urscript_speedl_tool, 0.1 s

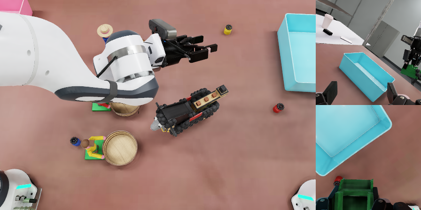R 618 654 372, -17 96 -23, 75 -3 -66, 49. L 144 625 449, 92 15 36, 38 -51 -77, 74. Camera 896, -2 93 36, 100 2 0

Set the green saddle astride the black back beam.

speedl(in_tool([-0.056, -0.038, -0.088, -0.01, -0.25, 0.13]), a=5) # right
rq_move(230) # right
speedl(in_tool([0.004, 0.003, 0.001, -0.02, 0.02, 0.00]), a=5) # left
rq_move(40) # left
